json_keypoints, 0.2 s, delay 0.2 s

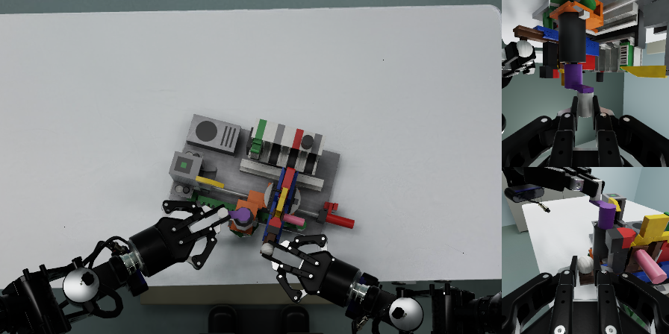R 266 -13 100, 43 86 -26, 89 -45 0, 23. L 326 79 171, 47 -84 -26, 87 49 0, 19. Camera 186 27 1243, 21 0 -98, -1 -100 0
{"right": {"points": [213.5, -116.3, 131.3, 246.3, -3.0, 100.4, 284.8, -22.4, 100.5]}, "left": {"points": [269.2, 180.0, 201.5, 342.8, 88.2, 170.7, 308.7, 69.3, 170.6]}}

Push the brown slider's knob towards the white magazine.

{"right": {"points": [213.4, -125.2, 131.3, 255.6, -16.7, 100.5, 273.5, -25.5, 100.5]}, "left": {"points": [269.3, 180.1, 201.3, 334.5, 83.6, 170.9, 317.1, 73.8, 170.8]}}
